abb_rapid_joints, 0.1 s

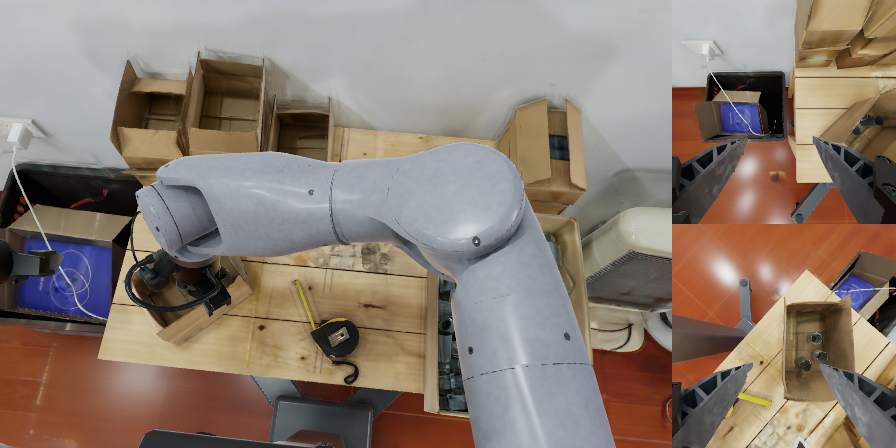R joints -6 -100 -22 -76 34 34 52, 260 203 189, -16 18 -97, 75 67 0, 77. L joints 11 20 21 -111 -85 38 3, 273 471 197, 37 1 -93, 1 -100 0, 78. Camera 105 -31 942, 35 4 -94, 11 -99 0
T_ROB_R: MoveAbsJ [-6.1,-99.9,-21.9,-75.9,34.3,33.8,51.8], vmax, fine, tool0;
T_ROB_R: g_MoveTo 76.9;
T_ROB_L: MoveAbsJ [10.6,20.2,21.1,-111.5,-85.5,38.2,3.4], vmax, fine, tool0;
T_ROB_L: g_MoveTo 77.6;

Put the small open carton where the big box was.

Stop;
